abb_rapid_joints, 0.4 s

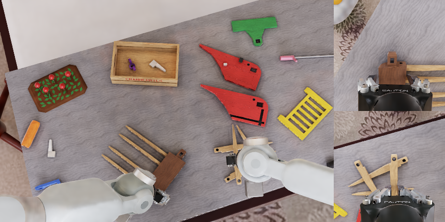R joints 16 21 -63 120 -35 21 -70, 409 -266 130, 25 -5 -97, 19 98 0, 15. L joints -54 -71 104 -112 48 -27 28, 388 -6 106, 17 -20 -97, 78 63 0, 74. Camera 164 15 1458, 32 -8 -95, -25 -97 0
T_ROB_R: MoveAbsJ [15.6,21.3,-63.2,120.1,-34.8,21.4,-70.0], vmax, fine, tool0;
T_ROB_R: g_MoveTo 14.9;
T_ROB_L: MoveAbsJ [-53.9,-71.3,104.0,-112.3,48.3,-27.0,27.8], vmax, fine, tool0;
T_ROB_L: g_MoveTo 74.4;

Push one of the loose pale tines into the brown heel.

T_ROB_R: MoveAbsJ [17.2,20.6,-62.2,121.0,-32.8,22.3,-71.7], vmax, fine, tool0;
T_ROB_R: g_MoveTo 0.0;
T_ROB_L: g_MoveTo 74.8;
